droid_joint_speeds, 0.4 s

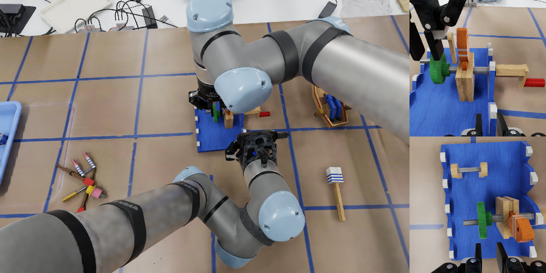R joints 111 -63 88 -114 -92 20, 562 -25 124, -1 -3 -100, 2 -100 3, 21. L joints -136 -131 -108 7 128 -39, 503 -102 66, 78 8 -62, 11 -99 0, 21. Camera 226 -16 698, 41 4 -91, -2 -100 -5

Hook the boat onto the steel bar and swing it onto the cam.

[-0.51, -0.51, 0.75, -0.65, 0.27, -0.54, 0.50, 0.50, 0.72, -0.65, 0.36, -0.83, 0.73, 0.77]
